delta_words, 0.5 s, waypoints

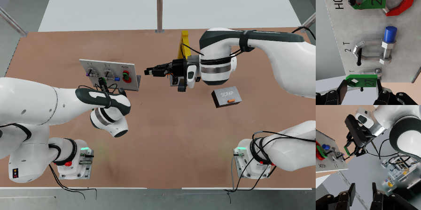R -50 557 376, -97 24 5, -20 -65 -74, 34. L -333 739 425, -44 18 88, -2 98 -21, 55. Camera 935, -1 93 36, 100 1 0

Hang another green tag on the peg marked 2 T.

R away 1 tipaway 0 open 1 L right 11 down 8 away 12 tipaway 1 cw 1 tipright 1 close 40
